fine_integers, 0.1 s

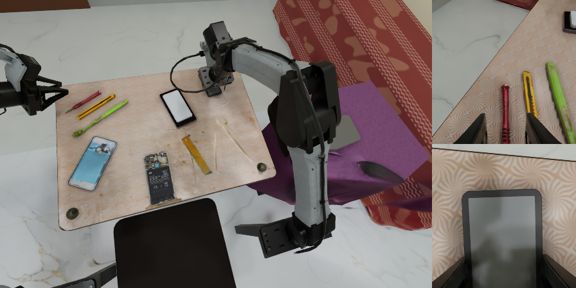R 536 -196 15, 38 6 -92, 14 -99 -1, 53. L 521 244 97, 43 -74 -51, -86 -51 1, 30. Camera 91 -22 614, 33 -21 -92, -25 -96 12
53625,-19600,1454,-30366,-2039,-5987,5265,52148,24442,9746,20633,-11670,11591,3025

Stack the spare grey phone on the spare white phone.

52967,-19416,1344,-30493,-2162,-5600,4285,51807,24454,9653,20852,-11627,11399,3106
